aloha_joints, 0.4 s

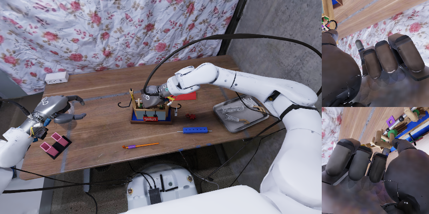R joints 20 -52 -79 -115 -51 38 30, 518 -9 220, 54 -14 -83, -25 -97 1, 7, tips -40 -147 232, -41 -164 235, -20 -140 138, -1 -141 133, 16 -150 128. L joints 95 62 -39 -118 9 -17 -16, 481 303 298, 27 -36 -89, 96 11 25, 38, tips -87 138 213, -87 190 218, -43 153 124, -25 150 119, -9 162 112. Camera 41 38 878, 56 -10 -83, -18 -98 0
[1.654, 1.076, -0.679, -2.053, 0.160, -0.290, -0.275, 0.41, -0.087, 0.138, 0.213, -0.087, 0.190, 0.218, -0.043, 0.153, 0.124, -0.025, 0.150, 0.119, -0.009, 0.162, 0.112, 0.342, -0.914, -1.371, -2.012, -0.887, 0.655, 0.527, 0.07, -0.040, -0.147, 0.232, -0.041, -0.164, 0.235, -0.020, -0.140, 0.138, -0.001, -0.141, 0.133, 0.016, -0.150, 0.128]

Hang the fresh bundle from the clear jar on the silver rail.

[1.654, 1.076, -0.679, -2.053, 0.160, -0.290, -0.275, 0.43, -0.087, 0.138, 0.213, -0.086, 0.189, 0.218, -0.043, 0.153, 0.124, -0.025, 0.150, 0.119, -0.009, 0.162, 0.112, 0.319, -0.911, -1.381, -1.999, -0.921, 0.645, 0.505, 0.00, -0.040, -0.147, 0.232, -0.040, -0.164, 0.235, -0.020, -0.140, 0.138, -0.001, -0.141, 0.133, 0.016, -0.150, 0.128]
